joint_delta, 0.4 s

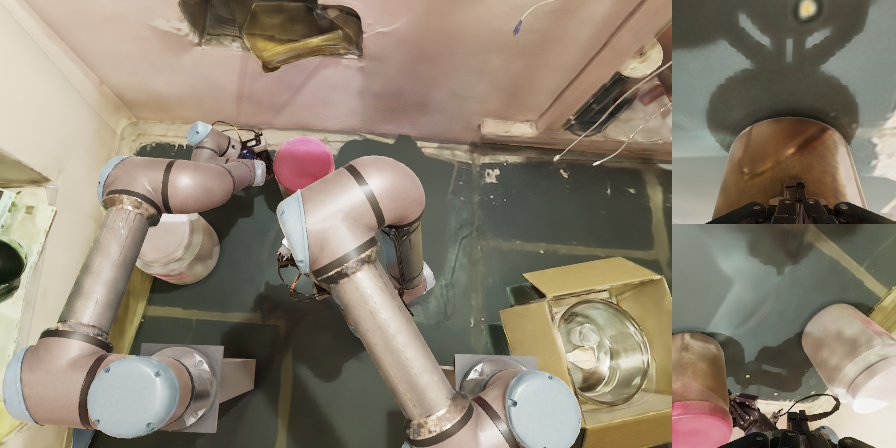R joints 123 -12 123 -242 -76 16, 337 140 411, 42 55 -72, -46 81 35, 1. L joints 87 20 44 -147 -133 100, 646 227 113, -12 -68 -72, 98 -18 0, 2. Camera 77 1 1629, 26 1 -97, 3 -100 0

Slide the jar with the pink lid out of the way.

R500500500500500500501 L453487542426496436500
